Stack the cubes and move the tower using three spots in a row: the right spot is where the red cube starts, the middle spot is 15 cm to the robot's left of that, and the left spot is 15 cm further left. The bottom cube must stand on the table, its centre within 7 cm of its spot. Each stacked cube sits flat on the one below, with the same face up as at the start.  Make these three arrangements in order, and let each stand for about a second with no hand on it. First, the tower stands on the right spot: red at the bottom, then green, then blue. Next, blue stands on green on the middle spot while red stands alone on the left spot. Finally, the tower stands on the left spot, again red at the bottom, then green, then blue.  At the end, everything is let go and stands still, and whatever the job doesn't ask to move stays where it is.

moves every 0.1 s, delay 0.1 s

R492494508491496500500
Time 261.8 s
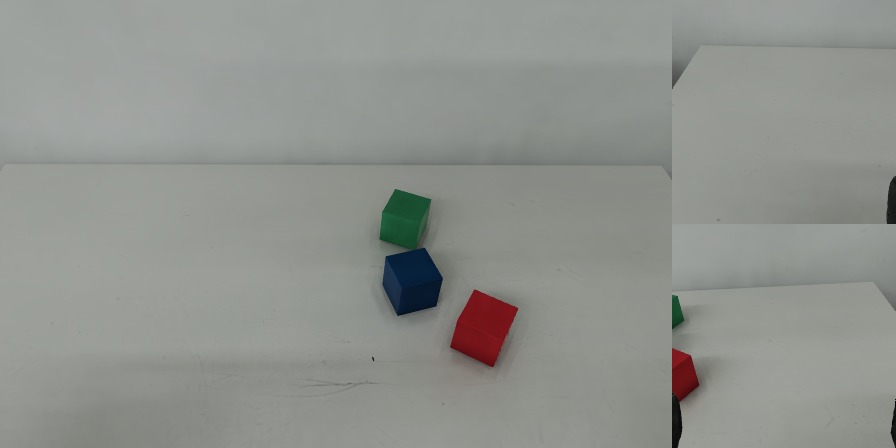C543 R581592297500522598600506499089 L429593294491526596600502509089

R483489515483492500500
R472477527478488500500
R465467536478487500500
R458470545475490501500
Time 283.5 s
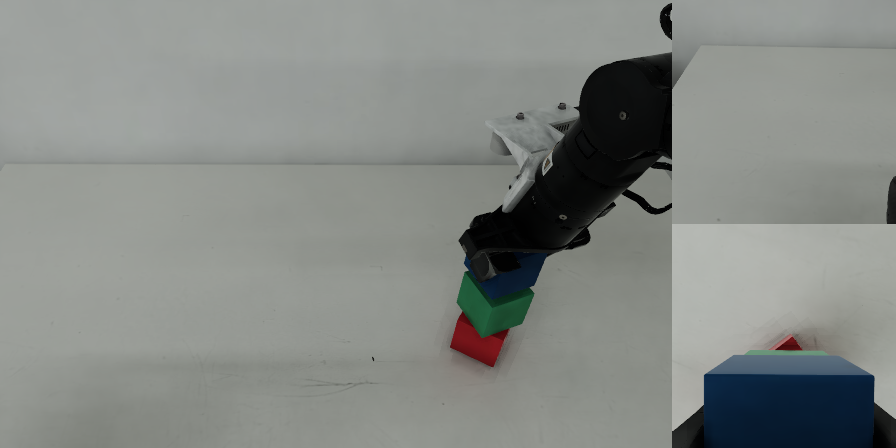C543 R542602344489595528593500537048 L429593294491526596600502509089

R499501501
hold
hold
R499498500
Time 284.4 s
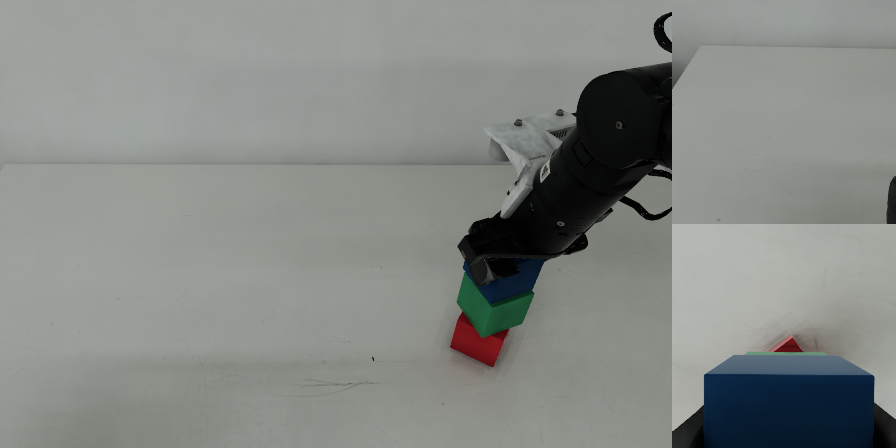C543 R542603344489595529593500538048 L429593294491526596600502509089

R500498500
R500498500
hold
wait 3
R500499500500500500540
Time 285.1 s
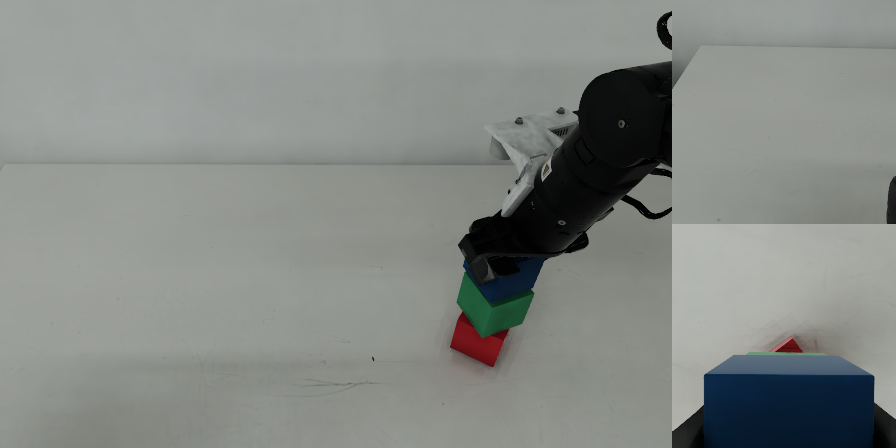C543 R542602344488595529593500538048 L429593294491526596600502509089

R500499499500500500540
R502488496502500501534
R503477492505500502515
R506466485511500504500
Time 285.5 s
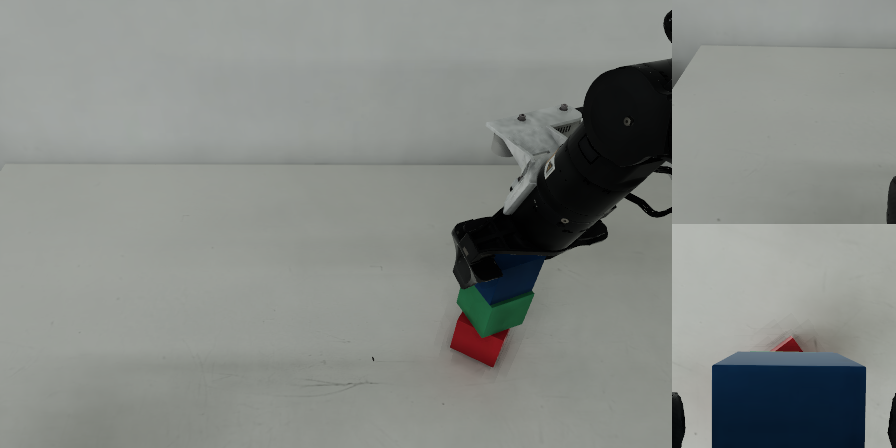C543 R542599343487594532592500538088 L429593294491526596600502509089

R509461480515501505500
R510475478522501507500
R509490479527501508500
R508507481530501510500
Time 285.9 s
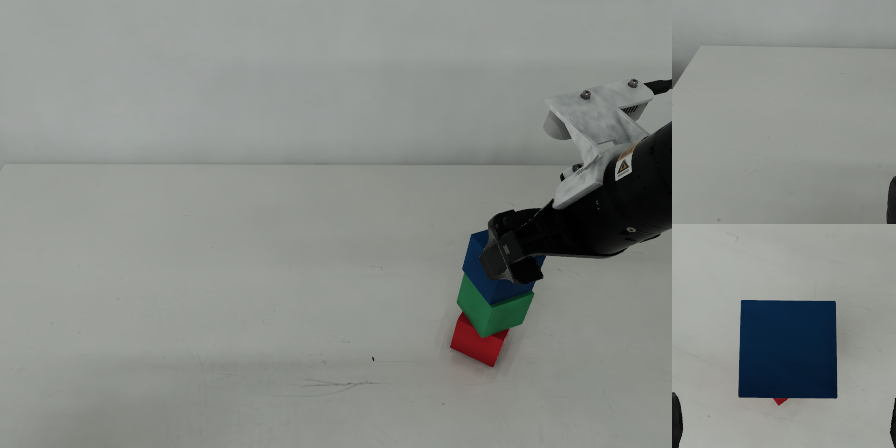C543 R546589334481584551593499537088 L429593294491526596600502509089

R507514484532500511500
R505519488531499512500
R503520491529499512500
R501520493521498510500
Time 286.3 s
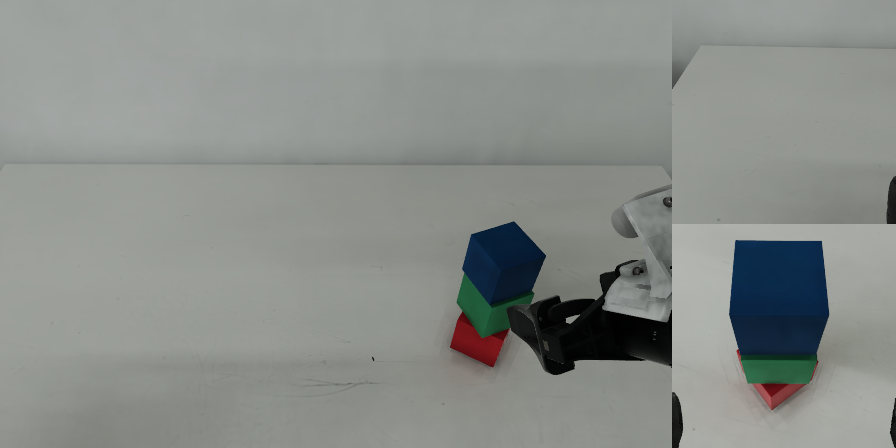C543 R550597326473562574593498536088 L429593294491526596600502509089

R500519494515498509500
R497510500509498506500
R496504504505499504500
R496500507503500502500
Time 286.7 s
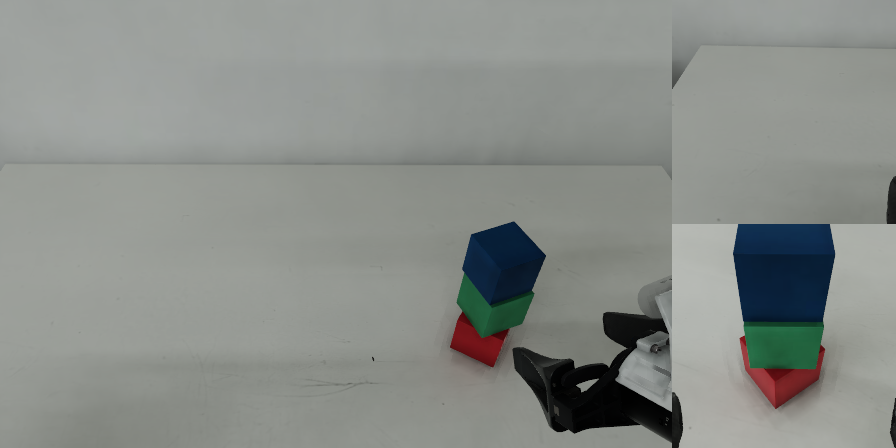C543 R551602323468551580593500537088 L429593294491526596600502509089

R496500506
R496501506
R496502506
R497500505
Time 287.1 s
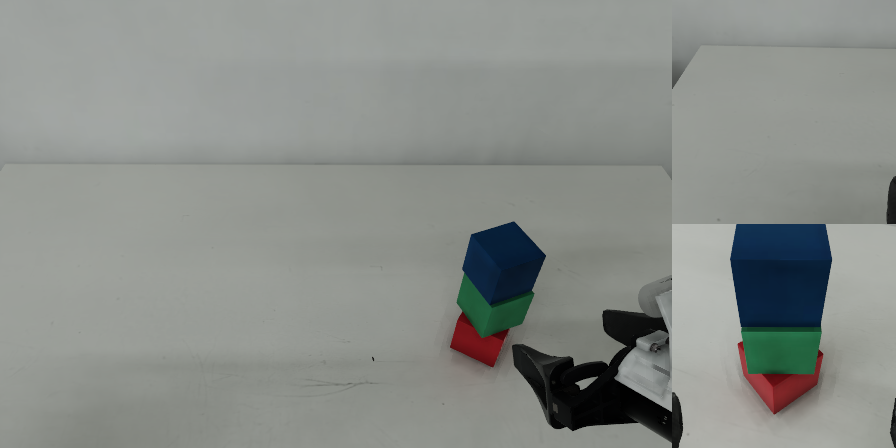C543 R551602324469551580593500536088 L429593294491526596600502509089

R498499503
R498498502
R499498501
hold
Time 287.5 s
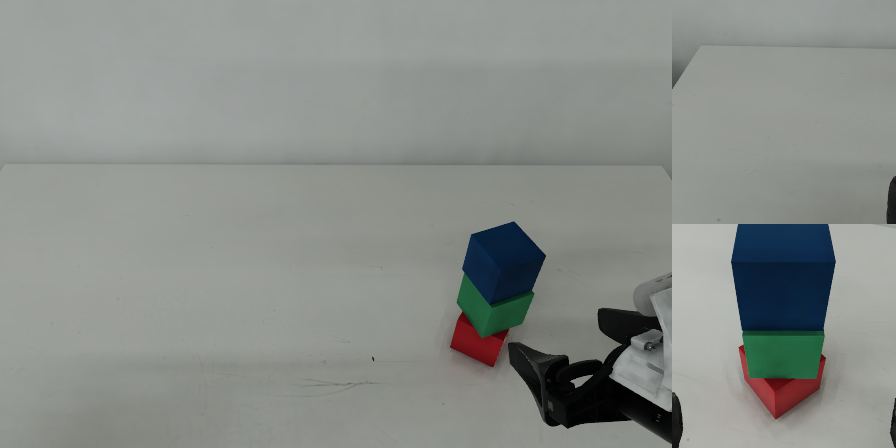C543 R551602324468550581593500537088 L429593294491526596600502509089

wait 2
R496503509
R493508517
R488514529
R484517537501499500500
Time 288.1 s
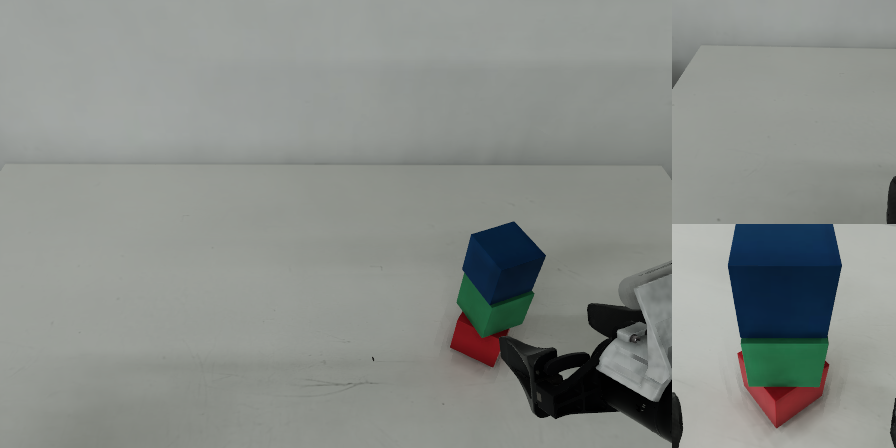C543 R548605329468551580593500537088 L429593294491526596600502509089

R483518541
R483518541
R486513533
R489508526
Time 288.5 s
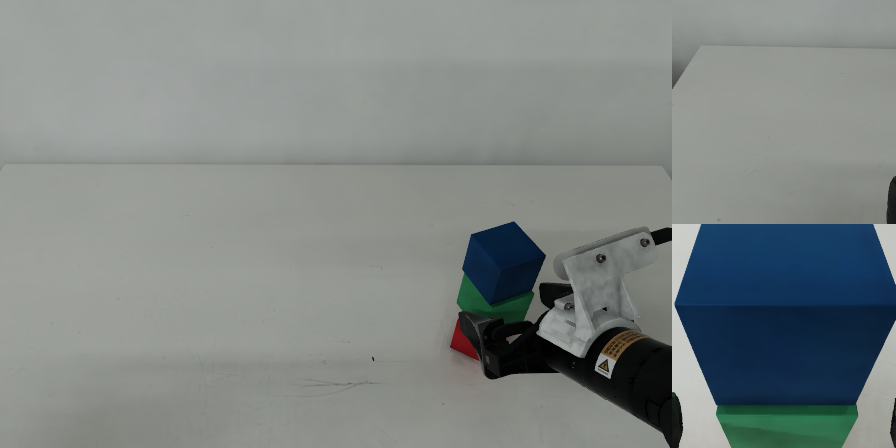C543 R543614342468552579593501537088 L429593294491526596600502509089

R493501515
R497496507
R499493502
R500491501
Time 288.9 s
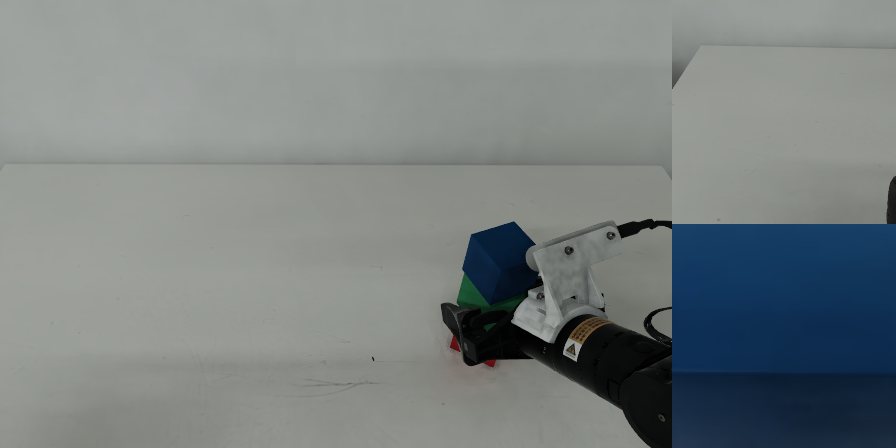C543 R541616345468552579593500537088 L429593294491526596600502509089

R500491501
R500491501
R500491501
R499492501
R500495500
R500498500
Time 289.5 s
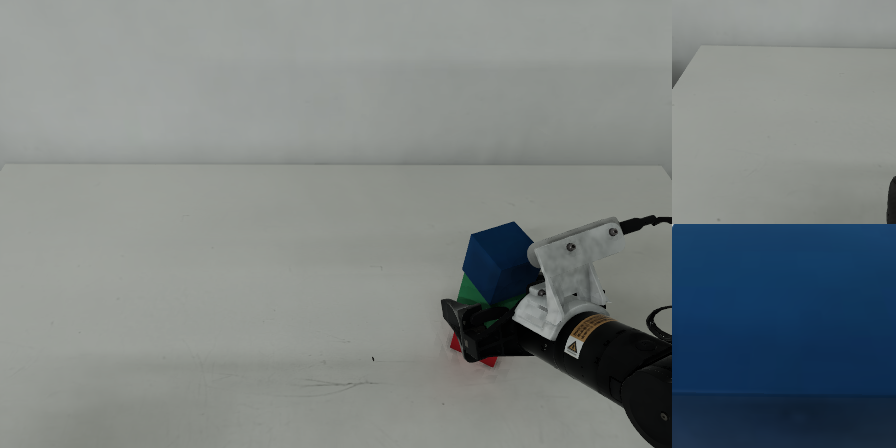C543 R541614346467550580593500538088 L429593294491526596600502509089

hold
hold
hold
R500500500500500500460
R500500500500500500460
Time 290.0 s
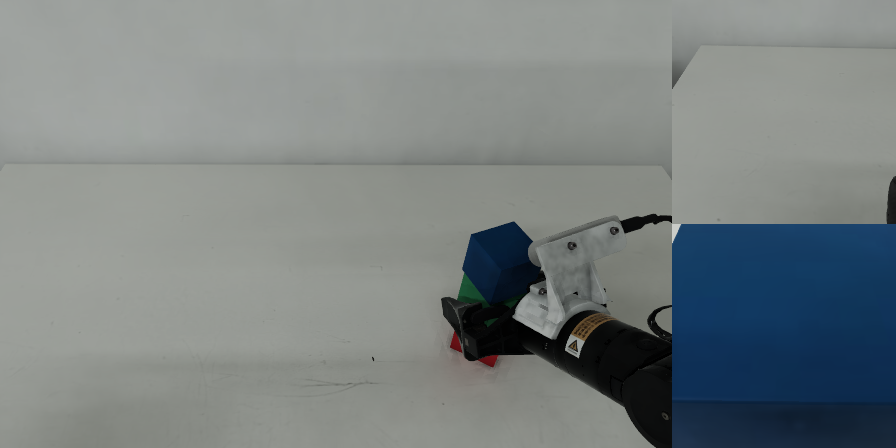C543 R541614346467550580593500538074 L429593294491526596600502509089

R500500500500500500460
R500500500500500500460
R500500500500500500460
R500500500500500500460
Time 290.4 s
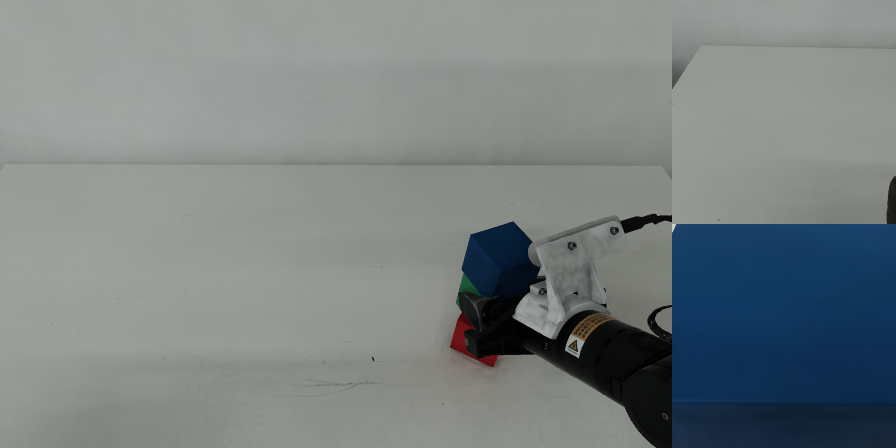C543 R541614346467550580593500538048 L429593294491526596600502509089

R500500500500500500460
R495493500
R490485500
R475483501500499500490
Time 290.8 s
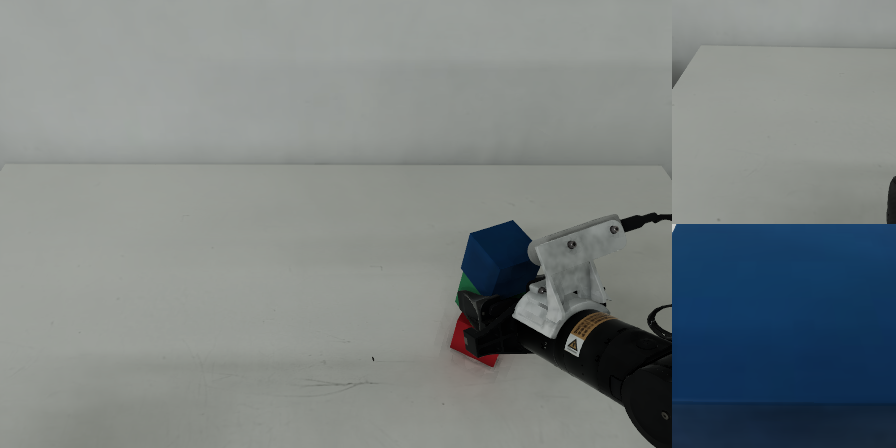C543 R540612346467550580593500538048 L429593294491526596600502509089

R462485501
R450491501499498500490
R444496501499497500490
R443507501498496499490
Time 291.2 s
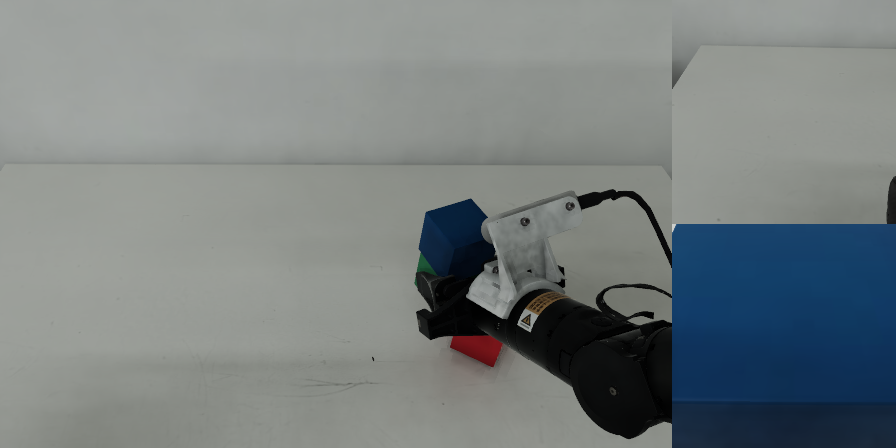C543 R524606347465548581592501539048 L429593294491526596600502509089

R442515501498496498490
R452525500498496498490
R461532500499497499490
R476533500
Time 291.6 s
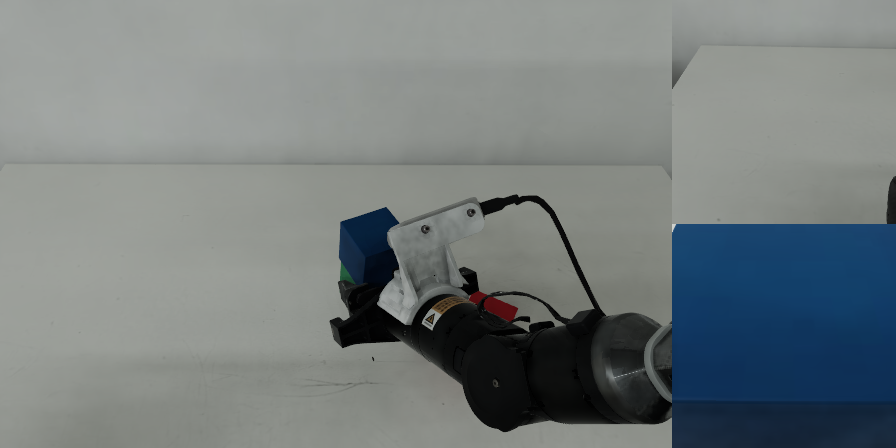C543 R507614346462550578590500544048 L429593294491526596600502509089

R486530501
R493516502
R495504501
R495496501
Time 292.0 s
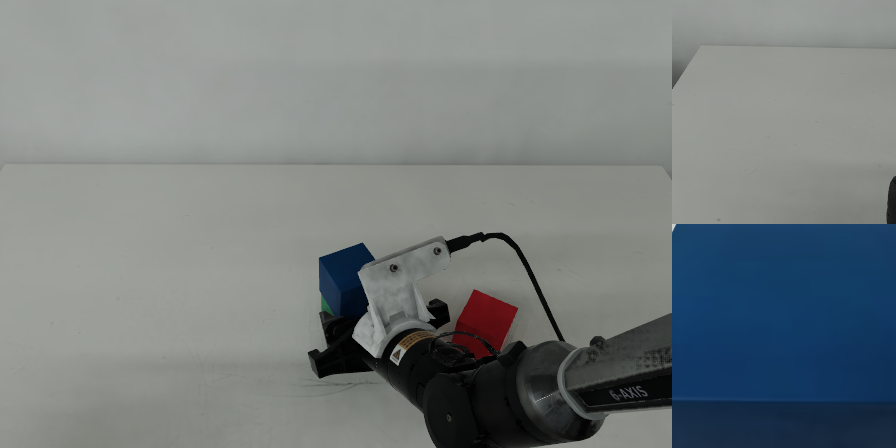C543 R505623346464551578591500542048 L429593294491526596600502509089

R495494501
R495499501
R495504500
R496507500
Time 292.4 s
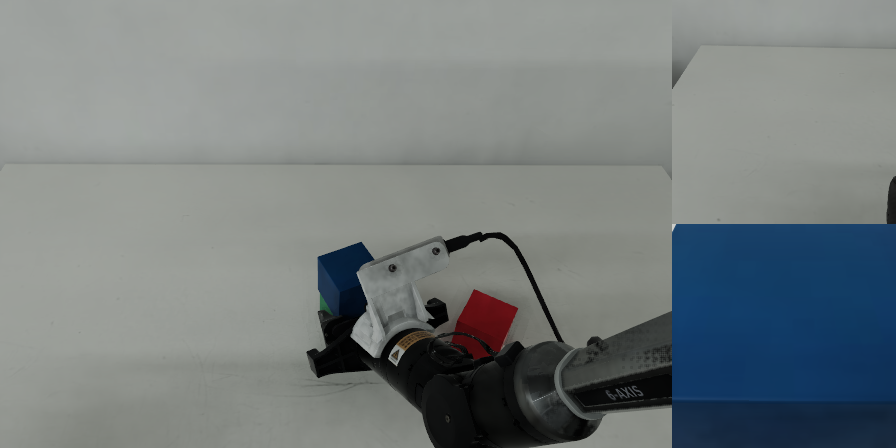C543 R505623347463550578590500543048 L429593294491526596600502509089

R498508500
R498505500
R498503500
R498501500
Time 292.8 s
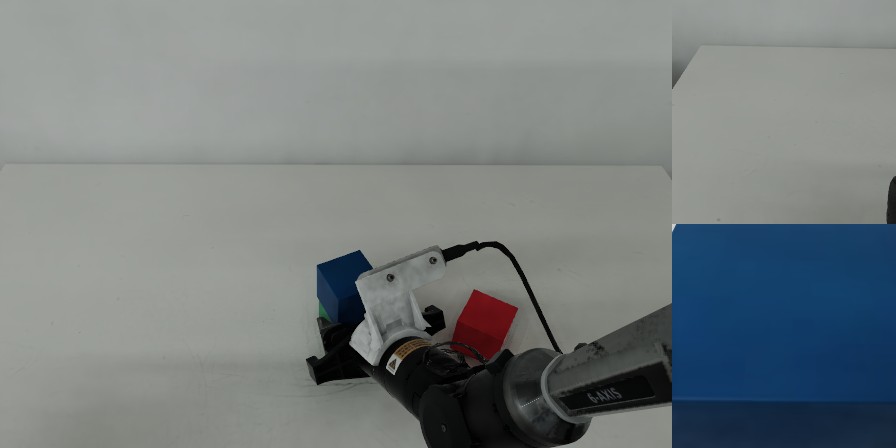C543 R505626347463550578590500543048 L429593294491526596600502509089

R498500499
R498498499
R498498499
R498498500
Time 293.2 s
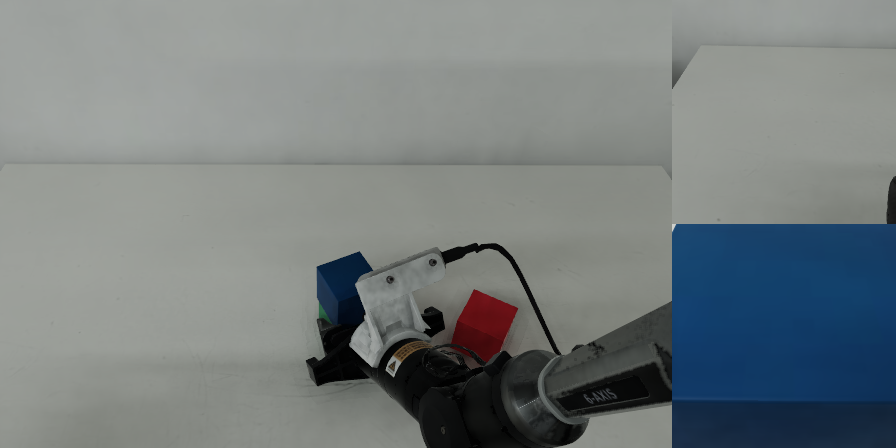C543 R504627347463550578590500543048 L429593294491526596600502509089

R498499500
R499499500
hold
hold
hold
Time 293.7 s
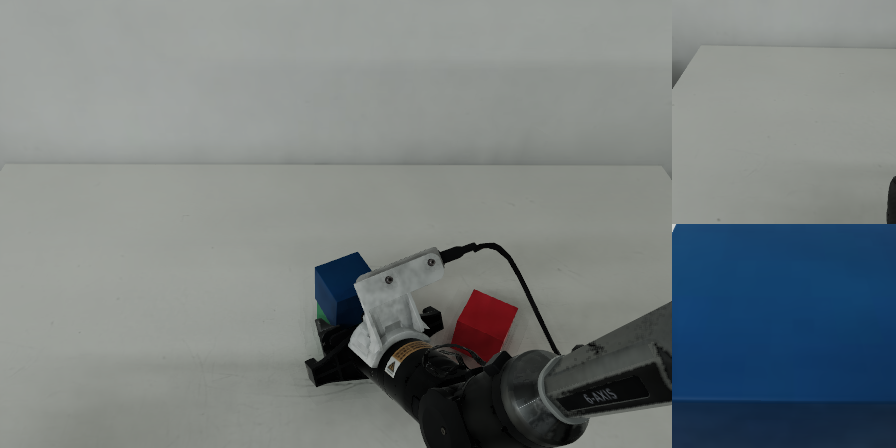C543 R504626346462550578590500544048 L429593294491526596600502509089

hold
R500499499500500500540
R501499499500500500540
R505494490499499499534
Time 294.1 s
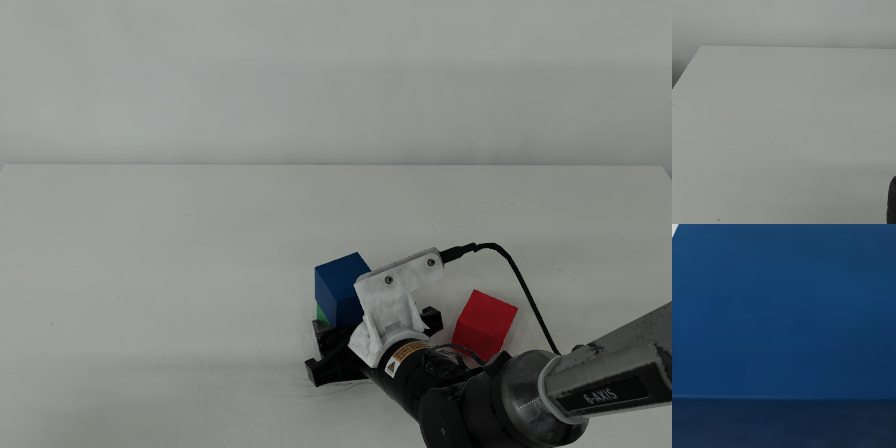C543 R504626346462550578590500544074 L429593294491526596600502509089

R510488481499499499515
R519479465496495494500
R525474454494491490500
R532473451490485483500
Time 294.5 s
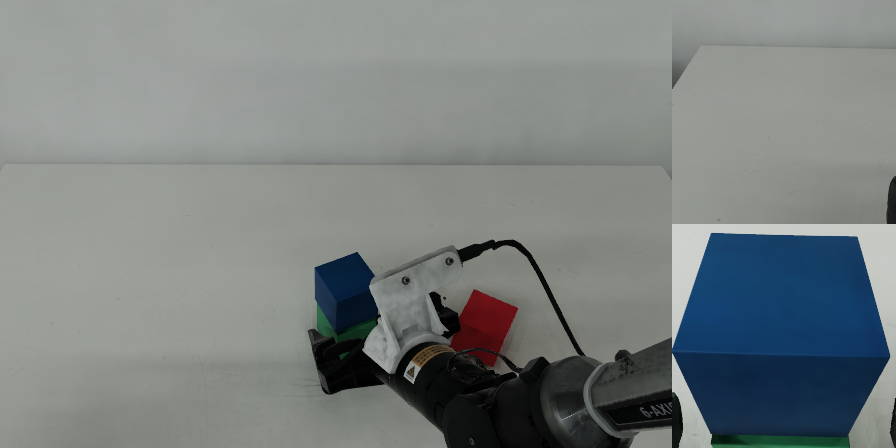C543 R509618338460552576588497548088 L429593294491526596600502509089

R536476452486480478500
R545482466484480475500
R553487478483481475500
R559496494480482477500
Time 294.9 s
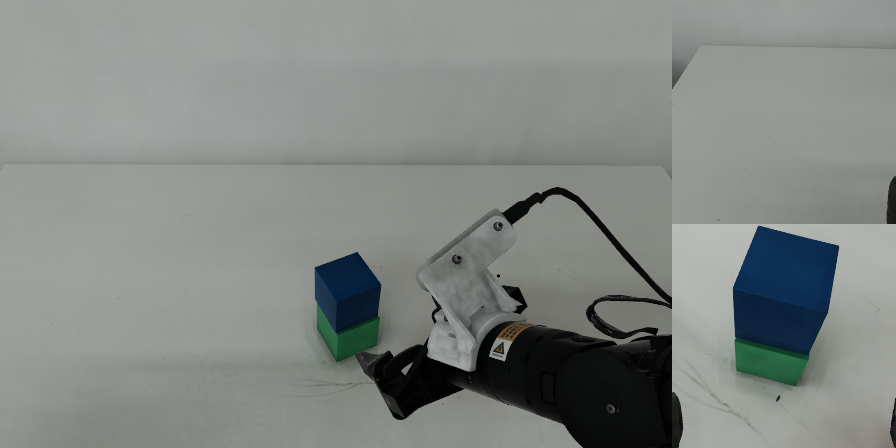C543 R522606328459568560574486566088 L429593294491526596600502509089

R560501505477482479500
R554513515473480484500
R546523520469479489500
R532531517472485495500
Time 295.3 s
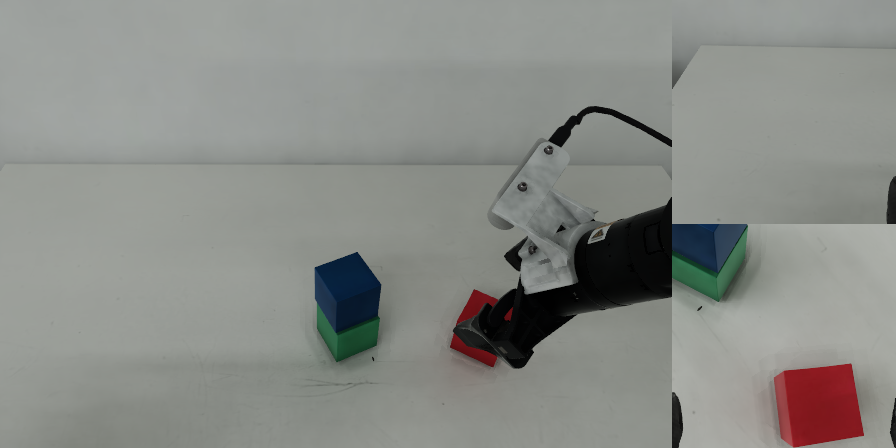C543 R542603338467586540558485580088 L429593294491526596600502509089

R520532511477491500500
R507524498484495502500
R499516489487496503500
R494510484489497504500
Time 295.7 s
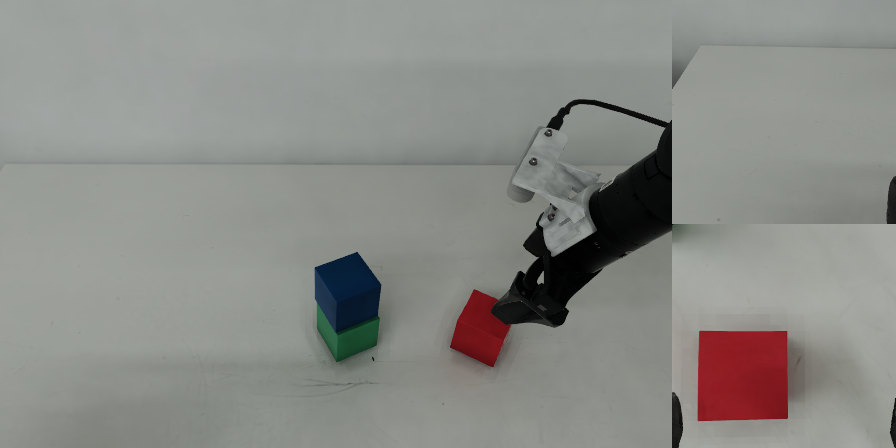C543 R548609345468590528552492585088 L429593294491526596600502509089

R493509482489498504500
R493509482489498504500
R493509482489498504500
R494507484491498503500
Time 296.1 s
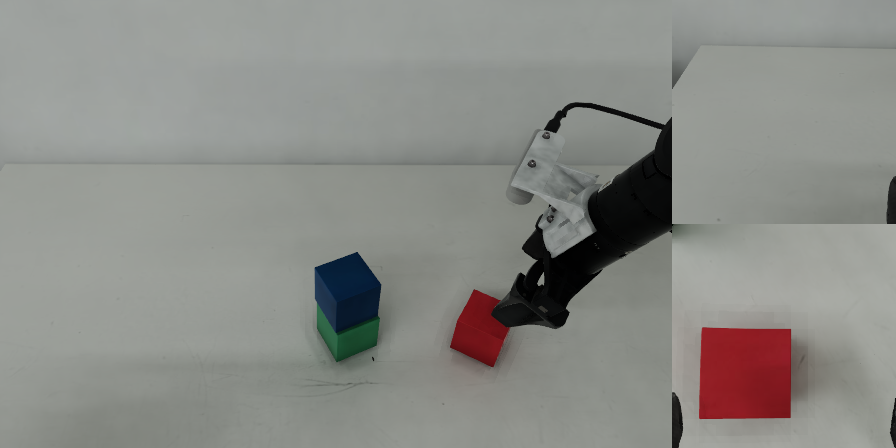C543 R548611344467591524552496586088 L429593294491526596600502509089

R495504488494499503500
R497502492496499502500
R498502495
R500502496
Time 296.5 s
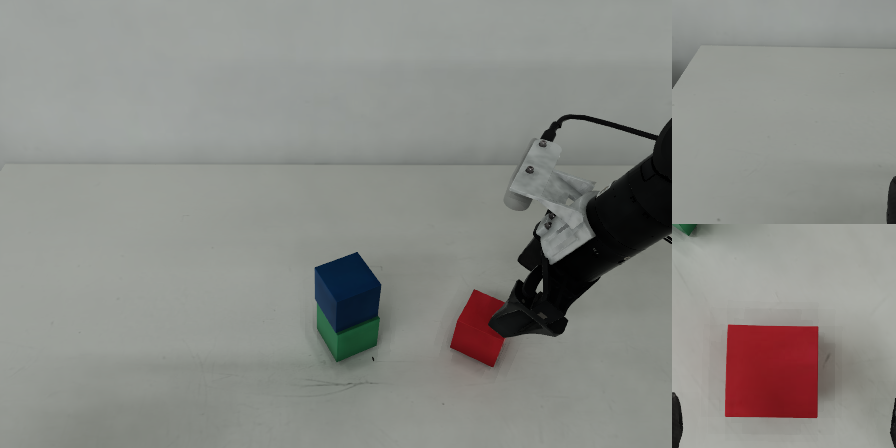C543 R547611342465591521551500586088 L429593294491526596600502509089

R500502498
hold
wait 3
R498510499
R495520499
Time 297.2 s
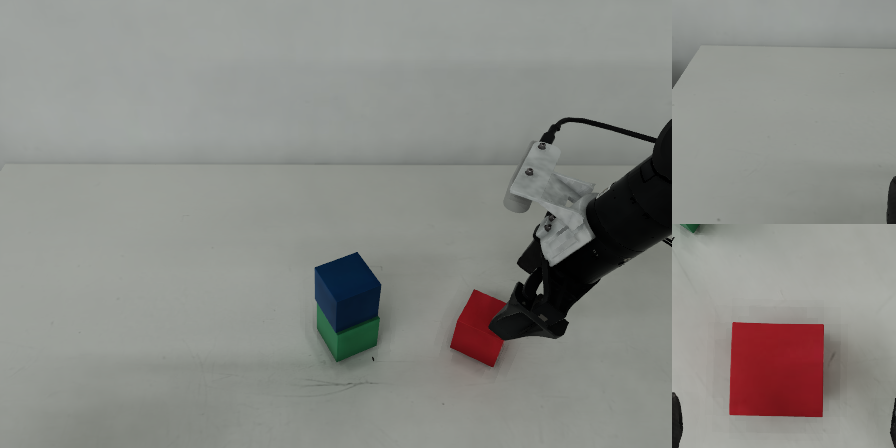C543 R547612341464591519551502586088 L429593294491526596600502509089

R490533501
R486541505
R486536507
R488529507
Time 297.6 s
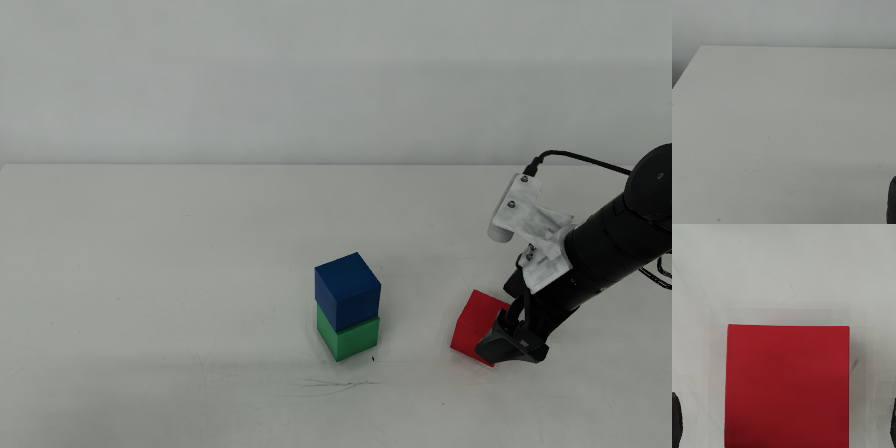C543 R544624341464592518551503586088 L429593294491526596600502509089

R492515505
R496506504
R498500502
R498499501
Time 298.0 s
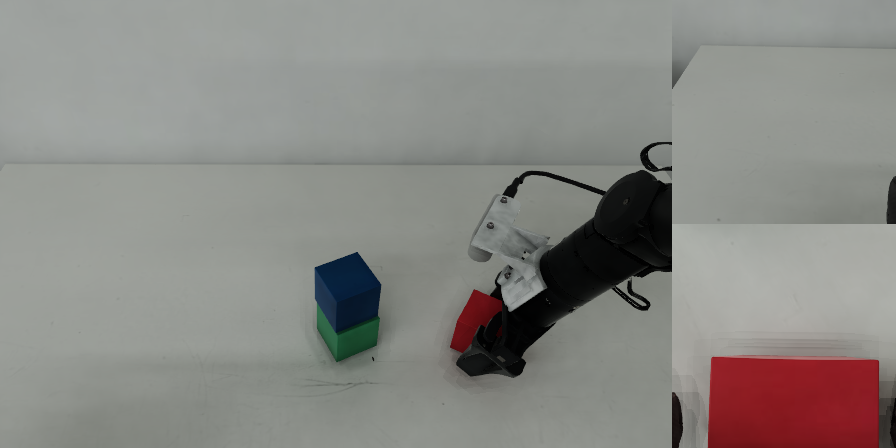C543 R542628342464592518551503586088 L429593294491526596600502509089

R498499501
R498498501
hold
hold
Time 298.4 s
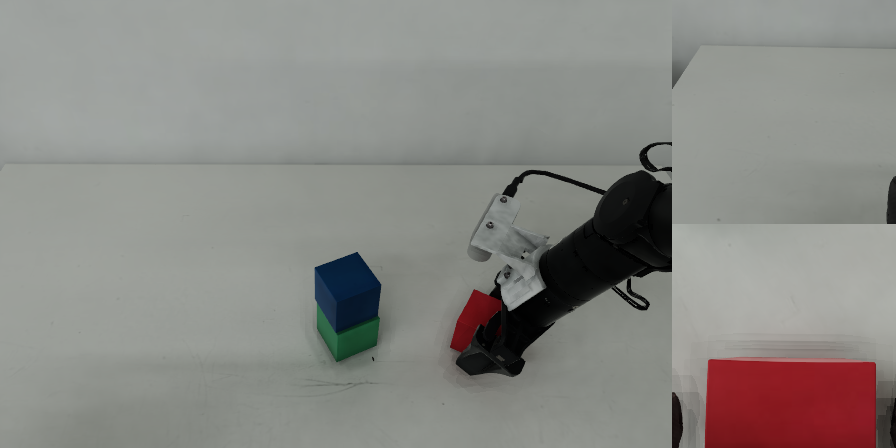C543 R542628342464592519551502586088 L429593294491526596600502509089

hold
hold
hold
hold
hold
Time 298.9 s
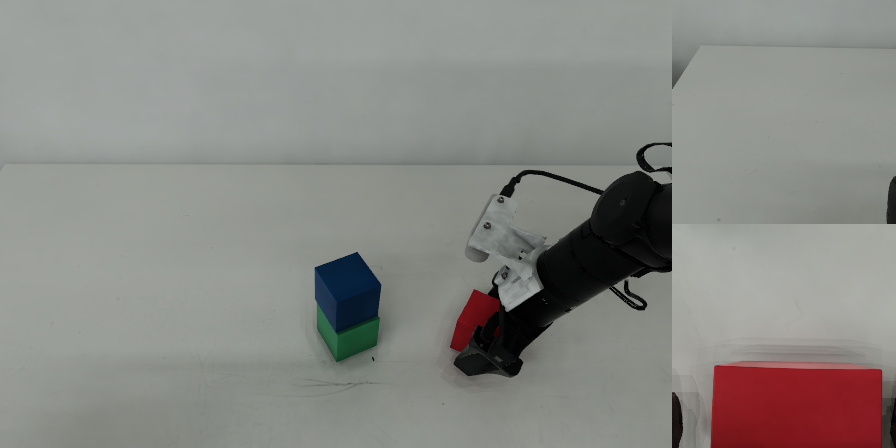C543 R541628342464592519551502586088 L429593294491526596600502509089

hold
R500499500500501500460
R500499500500501500460
R500500500500501500460
R500500500500500500460
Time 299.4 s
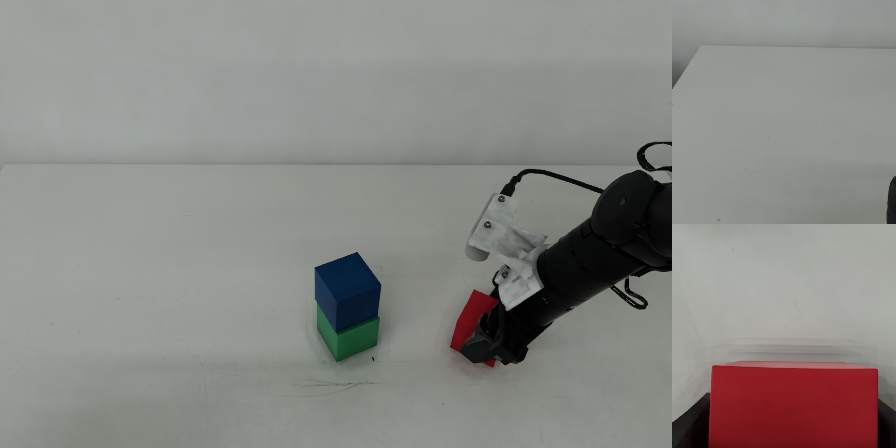C543 R541628342465592519551502586048 L429593294491526596600502509089

R500500500500500500460
R500500500500500500460
R500501500500500500460
R499489499503500501490
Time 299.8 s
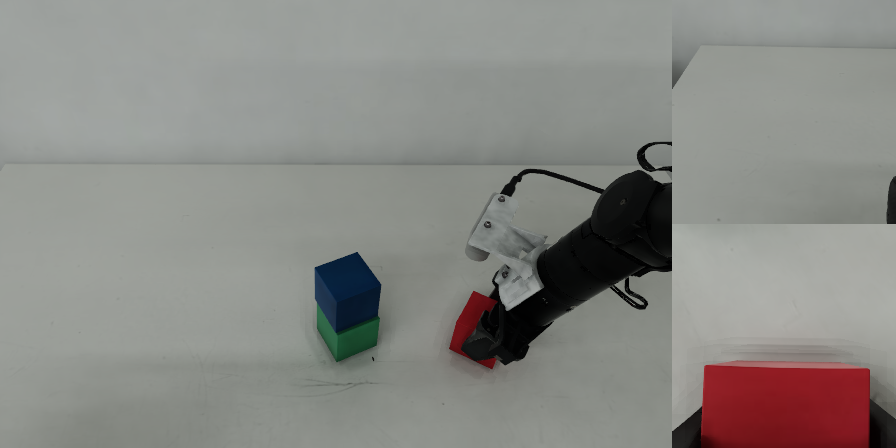C543 R541628342465592519551502586048 L429593294491526596600502509089

R498477499506499501490
R490458495510498502490
R483445492512497503490
R471441487510497504490
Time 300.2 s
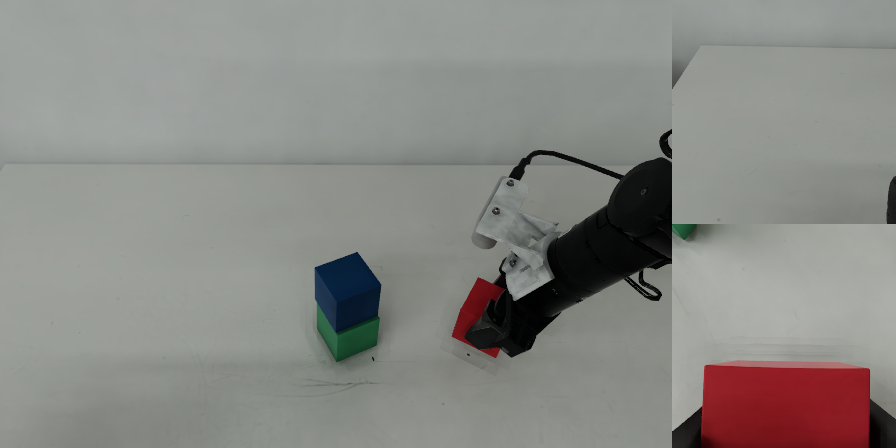C543 R539616341463589527550494587048 L429593294491526596600502509089

R462442483506498504490
R450452485500498504490
R441458491498499503490
R433468498496501502490
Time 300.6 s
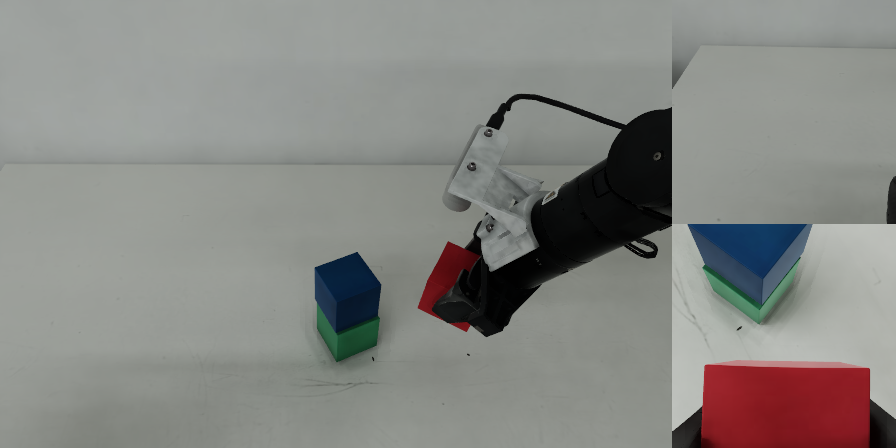C543 R524599335458586529546493588048 L429593294491526596600502509089

R429477502495503501490
R427488508495507500490
R427494511496509499490
R427501517497512500490
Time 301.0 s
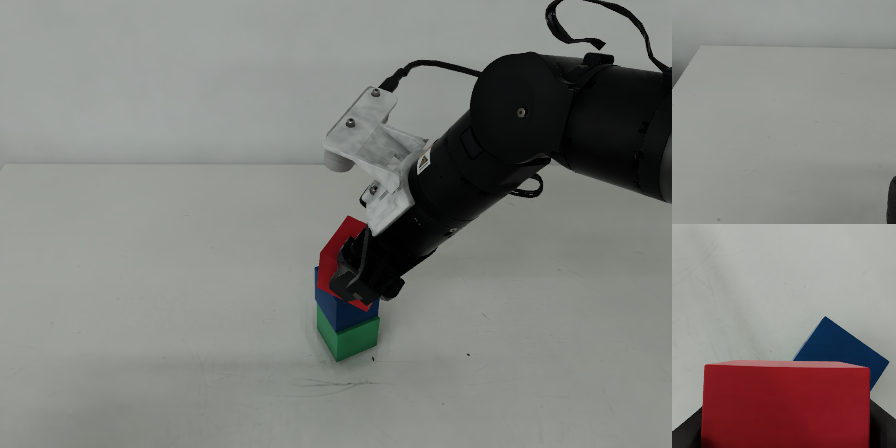C543 R499594335460588525549498587048 L429593294491526596600502509089

R428506521498514500490
R434518524500515501490
R440527526501515501490
R454538523501511500490
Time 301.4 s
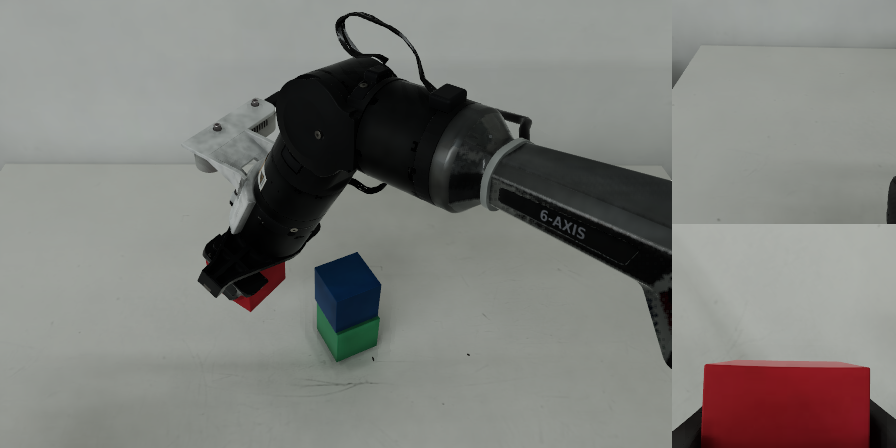C543 R475603340466591525561501579048 L429593294491526596600502509089

R466544520501506499490
R482537516502503498490
R490526513502501499490
R494504511504500501490
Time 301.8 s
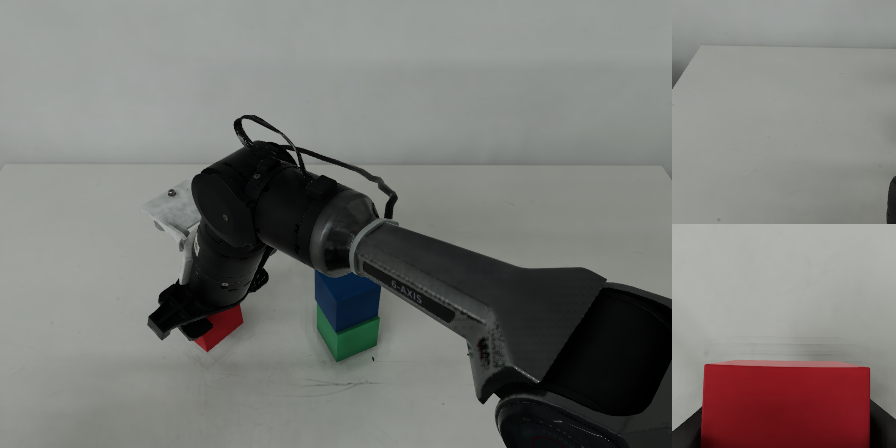C543 R468624342473594521566501576048 L429593294491526596600502509089

R495487511506500503490
R495479511506500504490
R495476511507500504490
R495482511507500504490
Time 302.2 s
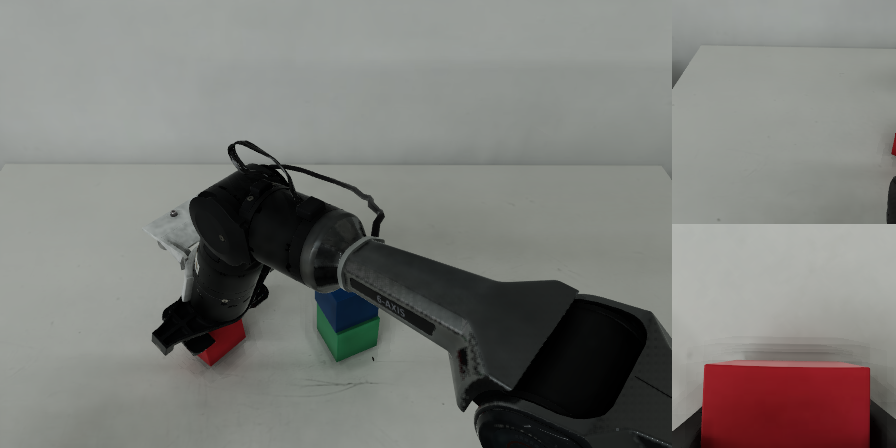C543 R468627342474594521566501575048 L429593294491526596600502509089

R496489510506500504490
R496494509505500504490
R496497508505500503490
R496497508505500503490
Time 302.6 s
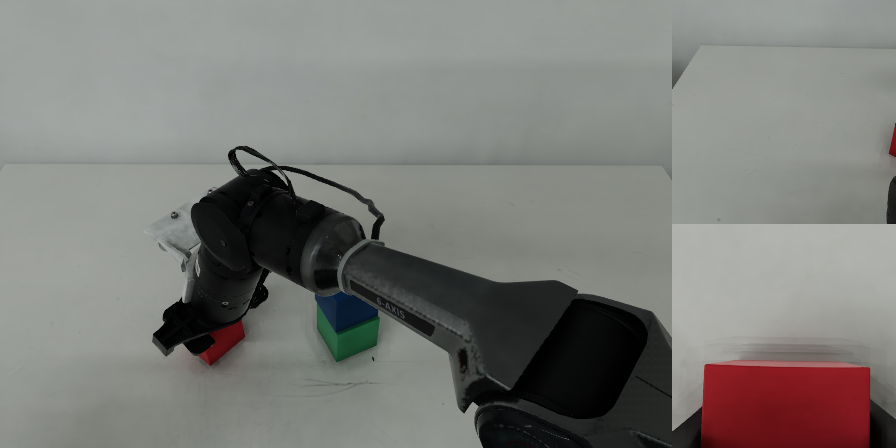C543 R468628343473594523566501575048 L429593294491526596600502509089

R497498507504500503490
R498499506504500502490
R499500506503500501490
R499500505
